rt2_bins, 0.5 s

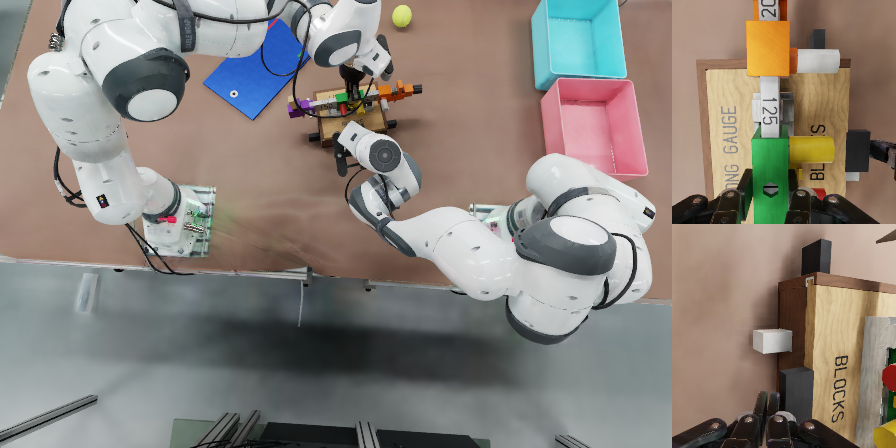R 225 -39 70, 48 12 -87, 84 22 50, 3. L 347 -2 139, 0 1 -100, -97 -23 0, 28. Camera -246 9 1035, 22 1 -98, 6 -100 0

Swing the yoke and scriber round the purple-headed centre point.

0 128 128 128 128 128 128 249 128 128 128 128 128 128 255
